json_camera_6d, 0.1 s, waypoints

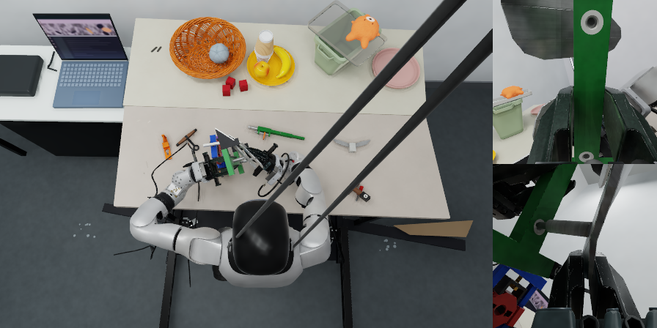R 5 -39 931, -76 -38 -54, 62 -66 -42, 4. L -35 -5 874, 92 -29 -27, 29 96 -5, 20. Camera 1046, 1 -31 -95
{"right": {"position": [0.005, -0.039, 0.931], "rotation": [0.197, 0.649, -0.735, 0.624, -0.661, -0.416], "gripper": 0.004}, "left": {"position": [-0.035, -0.005, 0.874], "rotation": [-0.276, 0.030, -0.961, 0.289, 0.956, -0.053], "gripper": 0.020}}

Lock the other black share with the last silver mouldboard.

{"right": {"position": [0.002, -0.037, 0.932], "rotation": [0.209, 0.641, -0.738, 0.612, -0.674, -0.413], "gripper": 0.000}, "left": {"position": [-0.035, -0.005, 0.874], "rotation": [-0.280, 0.033, -0.960, 0.283, 0.958, -0.050], "gripper": 0.000}}
